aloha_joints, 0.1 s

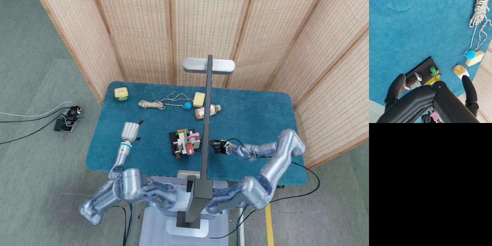R joints 57 -67 8 -111 1 25 38, 347 -92 138, 45 89 9, 52 -18 -84, 88, tips -41 82 131, -51 153 137, -53 87 95, -55 85 65, -70 83 53. L joints 21 -100 -55 -95 -50 -36 190, 369 316 178, 37 -51 -77, 86 -11 49, 87, tips 29 82 135, 43 154 140, 38 76 82, 48 74 63, 62 70 51. Camera -155 32 1297, 47 2 -88, 8 -100 2
[0.364, -1.737, -0.965, -1.659, -0.866, -0.630, 3.312, 0.91, 0.029, 0.082, 0.135, 0.043, 0.154, 0.140, 0.038, 0.076, 0.082, 0.048, 0.074, 0.063, 0.062, 0.070, 0.051, 1.000, -1.163, 0.136, -1.943, 0.010, 0.428, 0.659, 0.94, -0.041, 0.082, 0.131, -0.051, 0.153, 0.137, -0.053, 0.087, 0.095, -0.055, 0.085, 0.065, -0.070, 0.083, 0.053]

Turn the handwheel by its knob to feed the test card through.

[0.364, -1.737, -0.965, -1.659, -0.866, -0.630, 3.312, 0.95, 0.029, 0.082, 0.135, 0.043, 0.154, 0.140, 0.038, 0.076, 0.082, 0.048, 0.074, 0.063, 0.062, 0.070, 0.051, 0.928, -1.205, 0.141, -1.952, -0.054, 0.468, 0.645, 1.00, -0.041, 0.082, 0.131, -0.051, 0.153, 0.137, -0.052, 0.087, 0.095, -0.055, 0.085, 0.065, -0.070, 0.083, 0.053]
